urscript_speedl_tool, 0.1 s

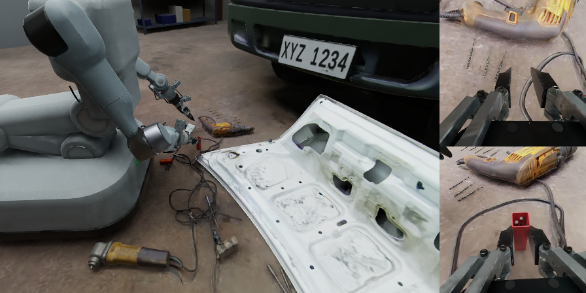R -124 769 1122, 40 58 71, 87 0 -49, 19. L -170 718 1284, 54 83 11, 55 -25 -80, 25. Camera 829, 0 58 81, 100 0 0

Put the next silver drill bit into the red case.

speedl(in_tool([0.000, 0.000, 0.000, 0.00, 0.00, 0.00]), a=5) # right
rq_move(255) # right
speedl(in_tool([-0.020, -0.064, 0.043, -0.01, 0.43, 0.59]), a=5) # left
rq_move(190) # left
